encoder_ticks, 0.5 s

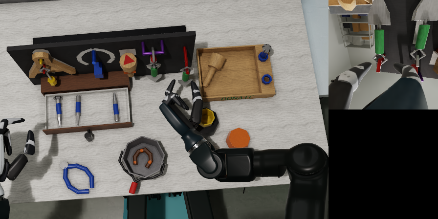R joints -69 -29 96 -5 -126 7 53, 557 -45 168, 99 -16 3, 16 99 0, 39, tips -6 63 201, 1 117 198, -12 80 139, -35 88 135, -57 99 133. L joints -24 81 -48 -23 -7 7 51, 441 336 243, 62 -71 -35, 74 36 58, 24, tips -16 84 185, -7 162 173, 5 111 123, 28 117 119, 51 127 115. Camera 150 28 1231, 30 -2 -95, -6 -100 0
1263,1716,3136,1992,615,2123,2655,39,-6,63,201,1,117,198,-12,80,139,-35,88,135,-57,99,133,1771,2974,1498,1785,1970,2131,2631,24,-16,84,185,-7,162,173,5,111,123,28,117,119,51,127,115

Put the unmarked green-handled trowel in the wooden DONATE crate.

1276,1713,3120,1993,611,2112,2650,46,-6,64,201,1,117,198,-12,80,139,-35,88,135,-57,99,133,1771,2974,1498,1785,1970,2131,2631,29,-16,84,185,-7,161,173,5,111,123,28,117,119,51,127,115
